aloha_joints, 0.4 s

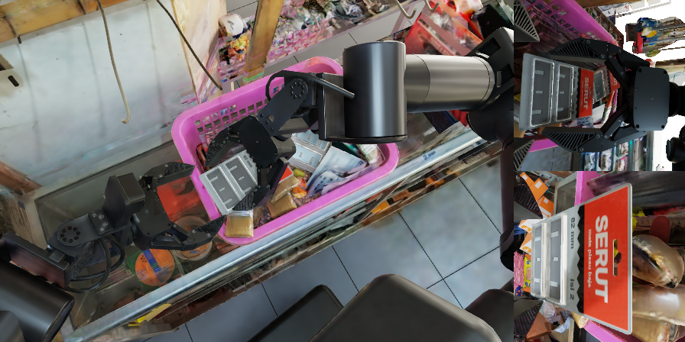R joints -74 -52 55 -128 121 -64 -38, 391 -26 208, 5 68 -73, -100 5 -3, 89. L joints 70 123 62 -117 74 4 -32, 395 -13 208, -2 -89 -46, -100 4 -2, 103. Camera 179 48 840, 30 -21 -93, -58 -82 0
[1.226, 2.143, 1.075, -2.034, 1.289, 0.074, -0.565, 1.00, -1.292, -0.916, 0.955, -2.226, 2.113, -1.119, -0.657, 0.87]

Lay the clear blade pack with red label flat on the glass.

[1.225, 2.155, 1.077, -2.036, 1.293, 0.075, -0.557, 1.00, -1.292, -0.916, 0.955, -2.226, 2.113, -1.119, -0.657, 0.70]
